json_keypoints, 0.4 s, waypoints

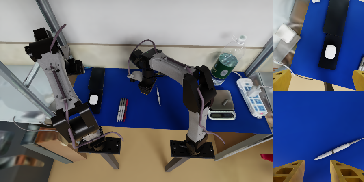R 278 -1 116, 3 -2 -100, 93 -37 4, 30. L 241 353 278, 39 10 -91, 26 -97 0, 76. Camera -198 32 828, 54 3 -84, 5 -100 -1
{"right": {"points": [274.4, 2.1, 235.6, 255.2, 8.5, 114.7, 301.1, -10.0, 116.6]}, "left": {"points": [193.7, 341.2, 387.6, 253.3, 307.0, 278.1, 228.7, 399.8, 277.8]}}

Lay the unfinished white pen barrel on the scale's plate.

{"right": {"points": [288.0, -41.3, 234.7, 273.9, -24.5, 114.3, 302.7, -63.4, 115.2]}, "left": {"points": [193.7, 341.2, 387.7, 253.6, 306.5, 278.4, 228.8, 400.1, 278.0]}}
